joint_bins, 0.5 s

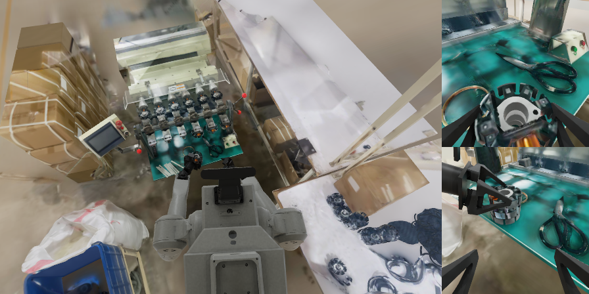R joints 3 -14 24 87 -1 -5 31, 519 15 90, 55 76 -34, 81 -59 0, 89. L joints -6 11 -6 -83 4 6 19, 597 175 73, 85 -39 -35, -42 -91 0, 81. Camera -122 39 1563, 47 -3 -88, -6 -100 0

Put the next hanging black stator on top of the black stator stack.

128 128 128 128 128 128 128 253 129 128 128 131 129 128 128 255
